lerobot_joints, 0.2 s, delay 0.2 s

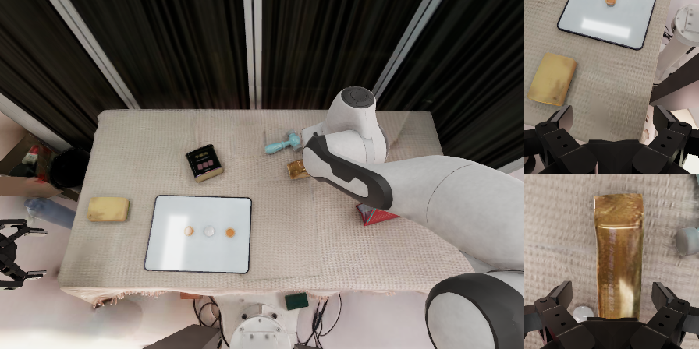R joints -7 44 23 -96 -20 135 -131, 659 -98 47, -2 2 -100, 94 33 -1, 84. L joints 29 -5 30 -144 -24 121 95, 261 539 169, 20 -43 -88, -91 -42 0, 85. Camera 260 36 843, 39 5 -92, 17 -99 2
{"right_j1.pos": -7.3, "right_j2.pos": 43.7, "right_j3.pos": 23.0, "right_j4.pos": -95.7, "right_j5.pos": -19.8, "right_j6.pos": 134.6, "right_j7.pos": -130.6, "right_grip.pos": 99, "left_j1.pos": 29.0, "left_j2.pos": -5.4, "left_j3.pos": 30.4, "left_j4.pos": -144.0, "left_j5.pos": -23.6, "left_j6.pos": 120.6, "left_j7.pos": 94.7, "left_grip.pos": 100}

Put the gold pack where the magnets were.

{"right_j1.pos": -5.6, "right_j2.pos": 44.6, "right_j3.pos": 21.6, "right_j4.pos": -94.1, "right_j5.pos": -21.5, "right_j6.pos": 134.6, "right_j7.pos": -129.9, "right_grip.pos": 13, "left_j1.pos": 29.0, "left_j2.pos": -5.4, "left_j3.pos": 30.4, "left_j4.pos": -144.0, "left_j5.pos": -23.6, "left_j6.pos": 120.6, "left_j7.pos": 94.7, "left_grip.pos": 100}
